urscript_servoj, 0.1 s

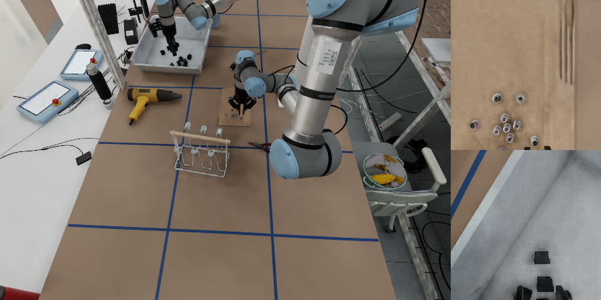R joints 52 -33 54 -81 123 20, 713 -177 108, 0 0 -100, 47 -88 0, 38. L joints -25 -109 -110 -95 -107 18, 325 218 55, 0 -1 -100, -100 1 0, 17. Camera 377 1111 1000, 2 -57 -82, -100 -3 0
servoj([0.9072, -0.5735, 0.9472, -1.4070, 2.1455, 0.3439]) # right
rq_move(144) # right
servoj([-0.4297, -1.8978, -1.9261, -1.6579, -1.8651, 0.3090]) # left
rq_move(207) # left

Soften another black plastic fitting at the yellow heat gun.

servoj([0.8629, -0.7673, 1.3909, -1.6336, 2.1219, 0.3910]) # right
servoj([-0.5200, -1.8627, -2.0199, -1.7063, -1.9676, 0.3296]) # left
